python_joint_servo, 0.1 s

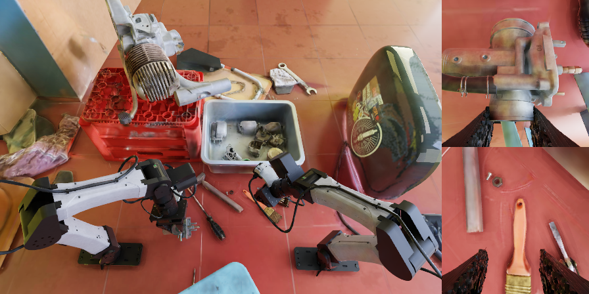R joints 38 72 38 -29 -14 -5, 198 -144 80, 19 46 -87, 74 -65 -18, 47. L joints -59 81 59 -70 22 -61, 59 128 124, -34 -16 -93, 5 -99 16, 33. Camera -169 -14 946, 54 1 -84, 2 -100 0
right.servo_j([0.666, 1.261, 0.665, -0.506, -0.249, -0.090])
right.gripper.move(0.047)
left.servo_j([-1.027, 1.416, 1.033, -1.218, 0.384, -1.057])
left.gripper.move(0.033)

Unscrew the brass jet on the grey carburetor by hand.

right.servo_j([0.863, 1.259, 0.612, -0.177, -0.145, 0.648])
right.gripper.move(0.042)
left.servo_j([-1.029, 1.147, 0.866, -1.043, 0.153, -0.950])
left.gripper.move(0.000)
